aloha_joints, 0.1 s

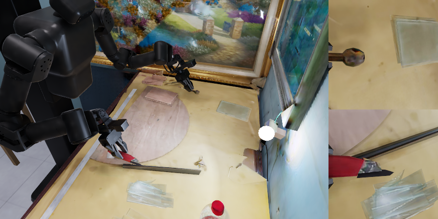R joints 21 -20 0 -136 -81 65 -71, 297 -214 84, 48 -7 -88, -16 -99 -1, 31. L joints -8 22 4 -108 -21 69 -45, 491 371 91, 59 -9 -80, -28 -96 -9, 15. Camera 638 -755 834, -21 75 -63, 96 28 1
[-0.145, 0.387, 0.074, -1.887, -0.362, 1.209, -0.788, 0.14, 0.364, -0.356, -0.007, -2.382, -1.416, 1.139, -1.240, 0.29]

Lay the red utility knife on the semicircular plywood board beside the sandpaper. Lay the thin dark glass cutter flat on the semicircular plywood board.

[-0.134, 0.383, 0.051, -1.921, -0.370, 1.234, -0.792, 0.00, 0.333, -0.339, 0.027, -2.368, -1.418, 1.151, -1.269, 0.00]
